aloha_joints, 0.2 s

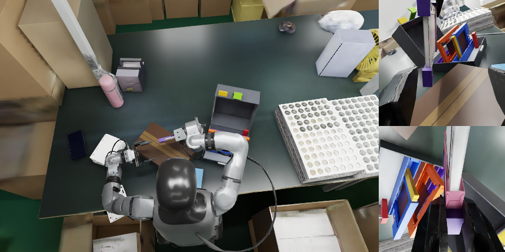R joints -119 -43 86 -18 16 78 68, 324 -68 229, 43 -15 -89, 89 22 39, 14. L joints -22 56 -17 25 -56 -39 -80, 264 142 174, 20 -98 5, -91 -20 -37, 70. Camera -131 -30 1120, 47 0 -88, -5 -100 -2
[-0.390, 0.973, -0.295, 0.435, -0.979, -0.688, -1.404, 0.88, -2.079, -0.751, 1.507, -0.307, 0.275, 1.355, 1.188, 0.17]

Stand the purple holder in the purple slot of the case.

[-0.274, 1.074, -0.285, 0.301, -0.929, -0.691, -1.299, 0.88, -2.085, -0.776, 1.511, -0.252, 0.289, 1.315, 1.171, 0.00]
